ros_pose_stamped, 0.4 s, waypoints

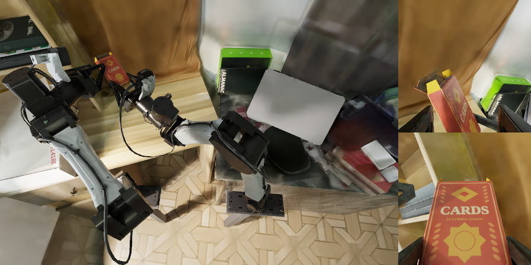R 292 243 308, 58 76 31, 81 -48 -34, 63. L 270 292 380, 94 -30 -15, -22 -90 37, 51. Camera -153 -23 848, 46 2 -89, 6 -100 1
right_pose: {position: {x: 0.2917, y: 0.2429, z: 0.3078}, orientation: {x: -0.567, y: -0.161, z: -0.648, w: 0.483}}
right_gripper: {position: 0.0625}
left_pose: {position: {x: 0.2704, y: 0.2924, z: 0.3800}, orientation: {x: 0.759, y: 0.030, z: 0.611, w: 0.221}}
left_gripper: {position: 0.0511}

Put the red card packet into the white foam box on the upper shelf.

right_pose: {position: {x: 0.2977, y: 0.2387, z: 0.3196}, orientation: {x: -0.564, y: -0.135, z: -0.657, w: 0.481}}
right_gripper: {position: 0.0401}
left_pose: {position: {x: 0.2708, y: 0.3008, z: 0.3897}, orientation: {x: 0.747, y: 0.065, z: 0.618, w: 0.235}}
left_gripper: {position: 0.0522}
